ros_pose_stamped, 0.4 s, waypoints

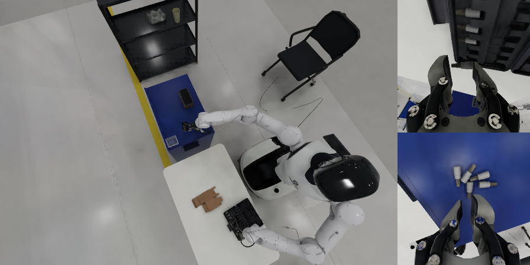R 444 -670 201, 18 -23 -96, -44 -89 13, 14. L 526 203 70, 22 15 -96, -97 -2 -23, 32. Camera 641 -246 1531, -15 -27 -95, -88 48 0
right_pose: {position: {x: 0.4443, y: -0.6703, z: 0.2007}, orientation: {x: 0.965, y: -0.214, z: 0.116, w: 0.095}}
right_gripper: {position: 0.0137}
left_pose: {position: {x: 0.5259, y: 0.2034, z: 0.0702}, orientation: {x: -0.714, y: 0.687, z: -0.031, w: 0.132}}
left_gripper: {position: 0.0321}

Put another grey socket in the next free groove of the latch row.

right_pose: {position: {x: 0.4464, y: -0.6757, z: 0.1998}, orientation: {x: 0.963, y: -0.224, z: 0.112, w: 0.102}}
right_gripper: {position: 0.0134}
left_pose: {position: {x: 0.5264, y: 0.2120, z: 0.0638}, orientation: {x: -0.716, y: 0.684, z: -0.021, w: 0.137}}
left_gripper: {position: 0.0212}
